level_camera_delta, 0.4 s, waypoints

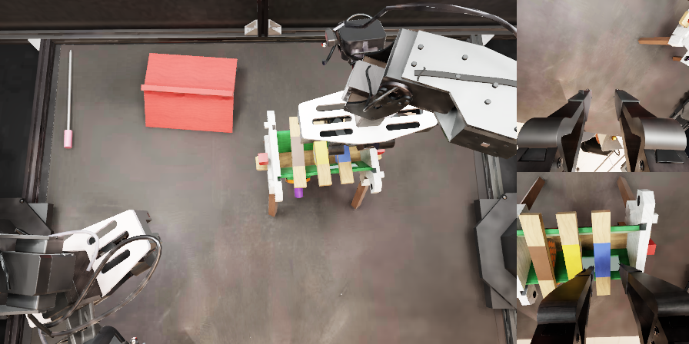R 118 507 145, 2 100 0, 100 -2 9, 24. L -141 463 -8, 31 95 0, 82 -27 50, 22. Camera 705, -1 98 20, 100 1 0

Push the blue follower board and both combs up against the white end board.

R514500501501501501476 L500500500500500500501
